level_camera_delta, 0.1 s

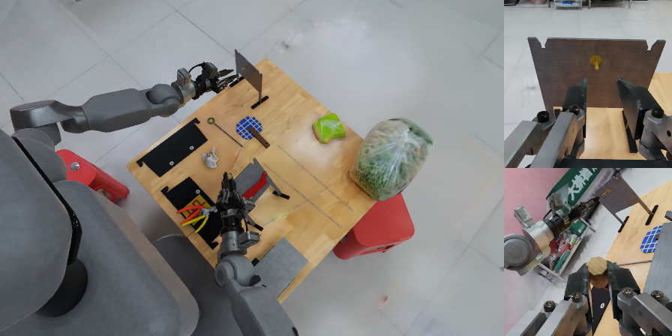R -75 898 342, -11 14 99, 76 65 -1, 17. L -68 928 761, 73 30 61, 64 0 -77, 27. Camera 1111, 0 93 38, 100 0 0

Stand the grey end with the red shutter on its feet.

R520493478504508518483 L500500500500500500501
